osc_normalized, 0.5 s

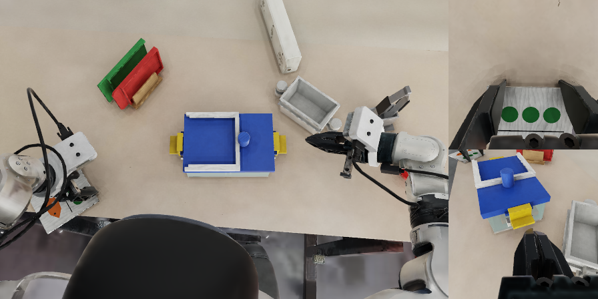R 305 -143 81, 13 87 -47, 99 -15 0, 0. L 185 252 12, 25 -24 -94, -71 -71 0, 54. Camera 76 -27 682, 30 5 -95, 17 -99 0

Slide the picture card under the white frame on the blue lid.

[0.000, 0.000, 0.000, 0.000, 0.000, 0.000, 1.00, -0.034, 0.064, -0.004, -0.014, -0.010, 0.146, -0.35]
